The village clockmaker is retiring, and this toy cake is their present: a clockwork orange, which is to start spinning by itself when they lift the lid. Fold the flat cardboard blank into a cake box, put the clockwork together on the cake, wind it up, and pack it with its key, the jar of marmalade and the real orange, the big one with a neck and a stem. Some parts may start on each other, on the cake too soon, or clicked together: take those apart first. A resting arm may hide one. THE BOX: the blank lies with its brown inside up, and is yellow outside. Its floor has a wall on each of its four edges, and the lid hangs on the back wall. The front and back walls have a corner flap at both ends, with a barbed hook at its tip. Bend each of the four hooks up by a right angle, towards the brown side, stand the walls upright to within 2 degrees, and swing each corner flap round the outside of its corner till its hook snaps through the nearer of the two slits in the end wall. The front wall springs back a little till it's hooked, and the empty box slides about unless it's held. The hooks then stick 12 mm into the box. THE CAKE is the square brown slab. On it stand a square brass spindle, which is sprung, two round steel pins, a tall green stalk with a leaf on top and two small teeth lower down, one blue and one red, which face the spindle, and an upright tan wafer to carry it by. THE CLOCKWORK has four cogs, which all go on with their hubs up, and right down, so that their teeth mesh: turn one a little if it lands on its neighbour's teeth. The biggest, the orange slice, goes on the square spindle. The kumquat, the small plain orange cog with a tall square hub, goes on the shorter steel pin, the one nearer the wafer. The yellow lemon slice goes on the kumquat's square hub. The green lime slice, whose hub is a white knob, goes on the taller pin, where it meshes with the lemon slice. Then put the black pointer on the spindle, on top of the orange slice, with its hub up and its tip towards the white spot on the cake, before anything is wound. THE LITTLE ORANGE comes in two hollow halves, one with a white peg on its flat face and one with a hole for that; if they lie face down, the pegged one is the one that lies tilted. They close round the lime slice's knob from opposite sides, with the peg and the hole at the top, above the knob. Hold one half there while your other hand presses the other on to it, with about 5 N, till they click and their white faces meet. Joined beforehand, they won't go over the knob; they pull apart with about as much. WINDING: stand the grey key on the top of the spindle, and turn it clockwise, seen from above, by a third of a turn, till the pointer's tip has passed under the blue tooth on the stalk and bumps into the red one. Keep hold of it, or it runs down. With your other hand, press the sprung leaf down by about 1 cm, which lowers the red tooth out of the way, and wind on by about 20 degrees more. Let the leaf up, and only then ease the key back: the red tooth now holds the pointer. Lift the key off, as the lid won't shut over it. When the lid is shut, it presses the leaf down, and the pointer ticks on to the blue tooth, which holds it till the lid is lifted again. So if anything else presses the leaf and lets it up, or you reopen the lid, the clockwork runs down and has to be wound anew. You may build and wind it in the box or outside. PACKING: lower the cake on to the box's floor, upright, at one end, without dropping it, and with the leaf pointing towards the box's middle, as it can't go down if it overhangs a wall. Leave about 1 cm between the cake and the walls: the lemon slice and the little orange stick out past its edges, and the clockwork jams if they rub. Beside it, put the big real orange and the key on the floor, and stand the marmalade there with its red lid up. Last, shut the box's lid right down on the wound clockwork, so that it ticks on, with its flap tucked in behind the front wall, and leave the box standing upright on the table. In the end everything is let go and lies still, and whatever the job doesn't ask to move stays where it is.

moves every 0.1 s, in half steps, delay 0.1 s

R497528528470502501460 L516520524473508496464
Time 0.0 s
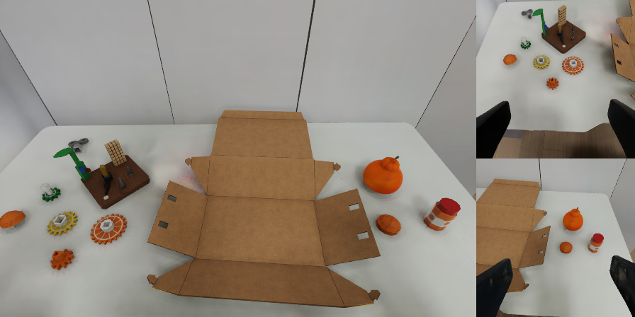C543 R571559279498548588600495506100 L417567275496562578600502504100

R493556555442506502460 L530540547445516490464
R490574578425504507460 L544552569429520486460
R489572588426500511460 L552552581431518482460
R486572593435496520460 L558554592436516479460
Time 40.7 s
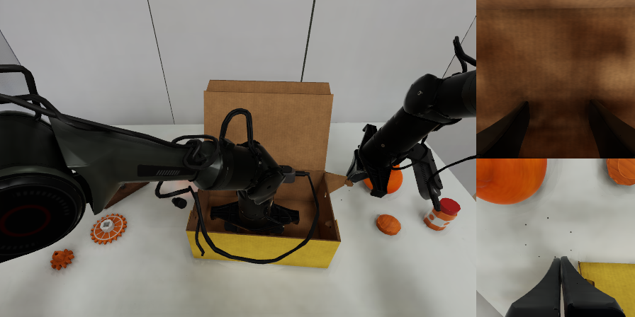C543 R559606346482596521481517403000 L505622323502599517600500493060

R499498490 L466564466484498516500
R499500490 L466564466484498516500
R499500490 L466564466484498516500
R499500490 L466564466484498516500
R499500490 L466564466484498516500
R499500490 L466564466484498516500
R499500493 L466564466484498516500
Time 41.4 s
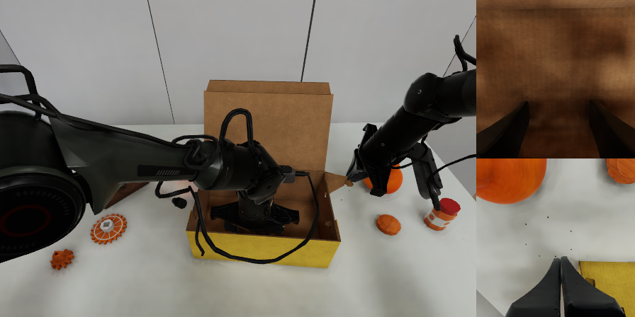C543 R559606345482596520480516403000 L505622323502599517600500493060

R499500496 L466564466484498516500
L466564466484498516500
L466564466484498516500
L466564466484498516500
R496500487 L466564466484498516500
R493500476 L466564466484498516500
R493500470 L466564466484498516500
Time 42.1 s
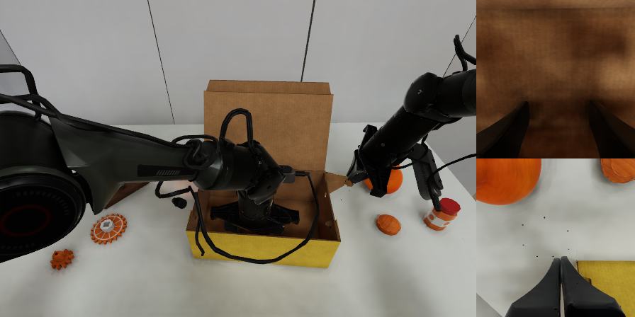C543 R559606344481597518479514403000 L505622323502599517600500493060

R491498469 L466564466484498516500
R487496467 L466564466484498516500
R484498468 L466564466484498516500
R477498477 L466564466484500516500
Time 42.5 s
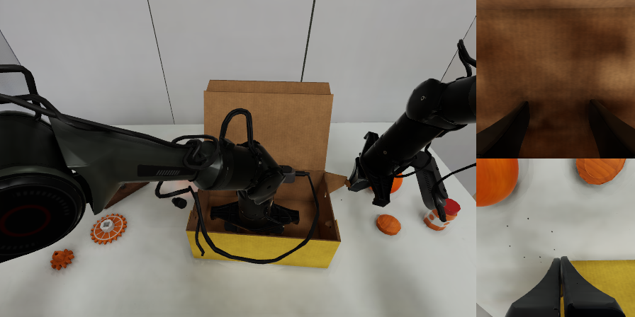C543 R557606338481597516479512403000 L505622323502599517600500493060

R473496490 L466564466484498516500
R480496500 L466564466484498516500
R490496501 L466564466484498516500
R510496501 L466564466484498516500
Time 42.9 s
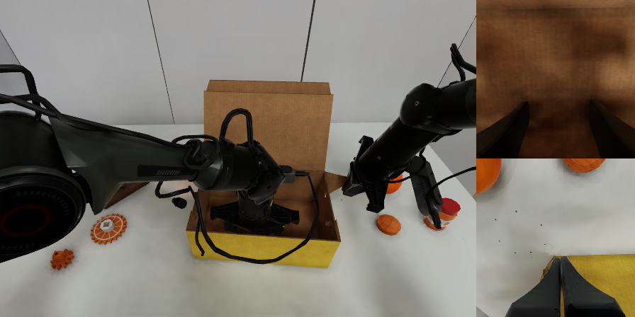C543 R554606336481597516479512403000 L505622323502599517600500493060

R527496501 L466564466484498516500
R528494514 L466564466484498516500
R527494527 L466564466484498516500
R517492545 L466564466484498516500
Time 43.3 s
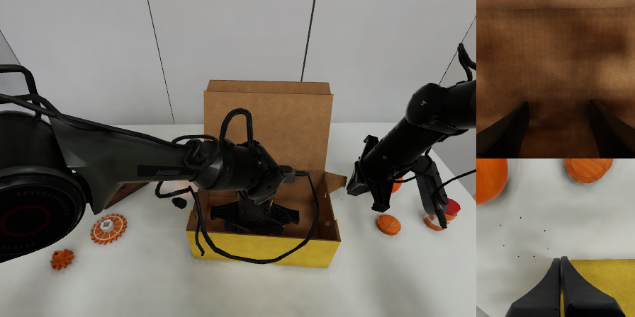C543 R558606338482597518479514403000 L505622323502599517600500493060

R513496558 L466564466484498516500
R480492548 L466564466484500516500
R451488535 L466564466484498516500
R448494499496500501500 L466564466484498516500
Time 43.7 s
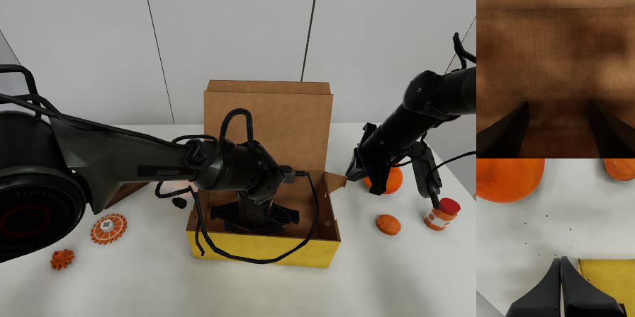C543 R556604347482596519479515403000 L505622323502599517600500493060

R458504466492498500500 L466564466484498516500
R479508456493496504500 L466564466484498516500
R491506458496492507500 L466564466484500516500
R493498465501490510500 L466564466484498516500
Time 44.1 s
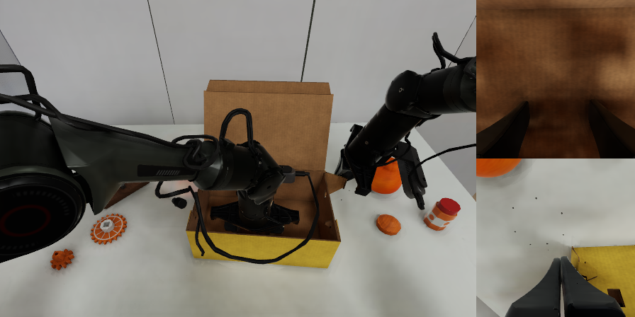C543 R551605343480597516480512403000 L505622323502599517600500493060

R491498466501486513500 L466564466484498516500
R487500465504486513500 L466564466484498516500
R484500465506486514500 L466564466484498516500
R477498466506488514500 L466564466484498516500
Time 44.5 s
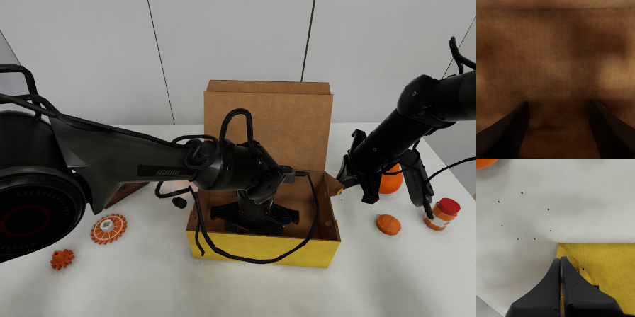C543 R550605339474595515484511402000 L505622323502599517600500493060

R472498469506488514500 L466564466484498516500
R466496475504490513500 L466564466484498516500
R465496479504492510500 L466564466484498516500
R460494486504494507500 L466564466484498516500
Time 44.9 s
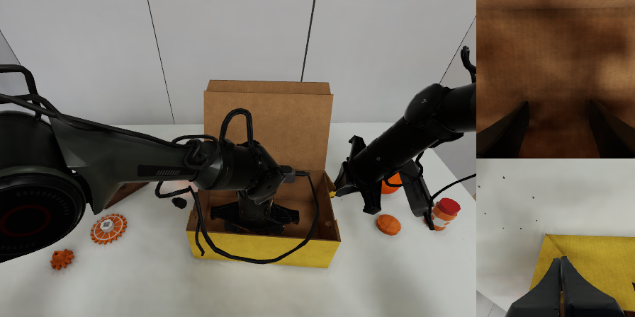C543 R546605334465593515489512401000 L505622323502599517600500493060

R458492492503496506500 L466564466484498516500
R460490494504498504500 L466564466484500516500
R462490496503498506500 L466564466484498516500
R463488494503498506500 L466564466484498516500
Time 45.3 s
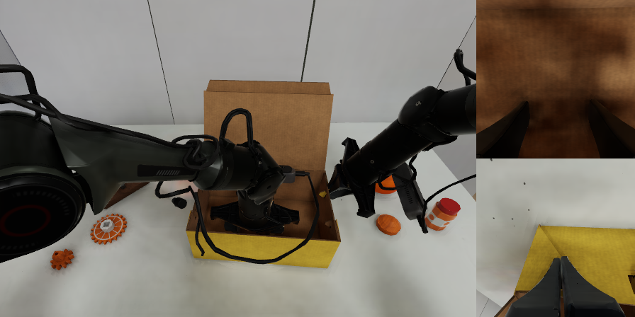C543 R542604333464592515491512401000 L505622323502599517600500493060

R469488494501500507500 L466564466484500516500
R469490494501500507500 L466564466484500516500
R469490494503500506500 L466564466484500516500
R486492497503500503500 L466564466486498514500
R504494499504500501500 L466564466484498516500
R518496501506500500500 L466564466484498516500
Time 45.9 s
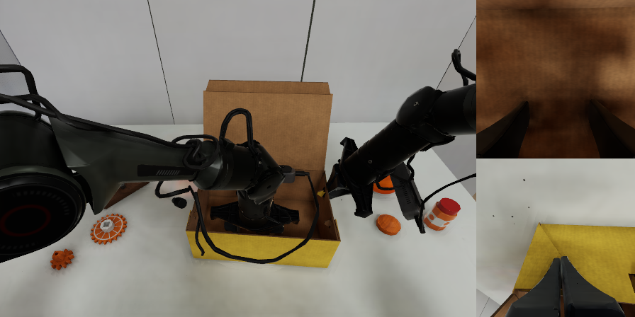C543 R542604333464592515490512401000 L505622323502599517600500493060

R534498503506502497500 L466564466484500516500
R538464521525480486500 L466564466484500516500
R538430538545460477500 L466564466486500514500
R538402552558442467500 L466564466486498514500
